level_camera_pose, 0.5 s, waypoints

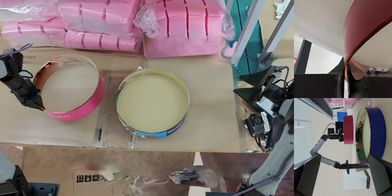R 327 816 489, -78 5 62, 4 100 -3, 87. L -439 876 433, 9 100 0, 74 -7 67, 3. Camera 987, -2 88 47, 100 3 0
R582704372422505562504600497087 L390719358509600500574493567003

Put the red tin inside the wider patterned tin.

L435698359519598491577492563000
